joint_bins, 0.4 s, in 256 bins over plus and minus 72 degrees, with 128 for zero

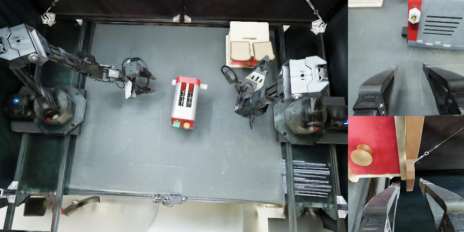R joints -1 23 54 -67 94 79, 201 -321 116, 92 -39 -1, 0 -1 100, 32. L joints 31 9 62 35 -45 -12, 114 103 55, 3 -88 -48, -100 -4 1, 41. Camera -277 1 1035, 26 2 -97, 4 -100 -1

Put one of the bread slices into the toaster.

129 128 127 129 129 127 131 128 128 128 128 128 128 177
